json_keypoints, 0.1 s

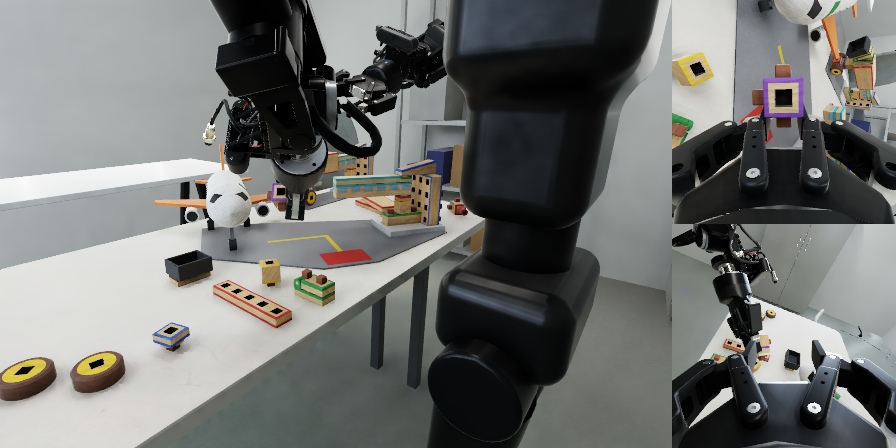R 338 24 304, 7 94 -33, 92 6 39, 61. L 315 158 152, 61 -54 -58, 34 -48 81, 31. Camera -131 587 296, 62 -73 -29, -77 -64 0
{"right": {"points": [329.6, -88.4, 344.2, 301.1, 21.8, 288.7, 375.9, 27.0, 320.1]}, "left": {"points": [242.4, 223.2, 221.6, 323.8, 145.6, 172.5, 306.4, 170.1, 131.3]}}

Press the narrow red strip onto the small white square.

{"right": {"points": [329.7, -88.5, 344.0, 300.6, 21.7, 288.3, 376.5, 27.0, 320.1]}, "left": {"points": [237.4, 228.9, 216.3, 313.5, 168.0, 145.6, 303.9, 176.9, 130.5]}}
